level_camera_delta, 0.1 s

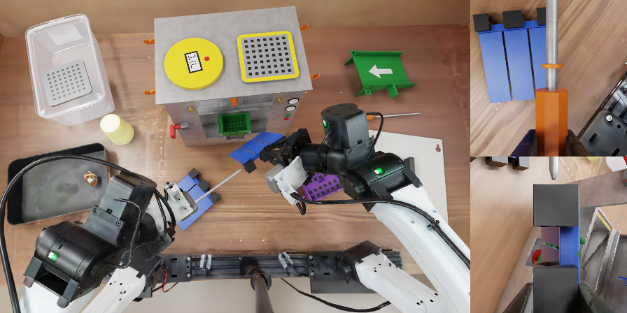R 76 577 183, -71 64 28, -42 -71 57, 24. L -146 584 39, 25 95 21, 59 2 -80, 16. Camera 783, -1 96 30, 100 1 0

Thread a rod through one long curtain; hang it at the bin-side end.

R500500500500500500476 L504498499499501498484
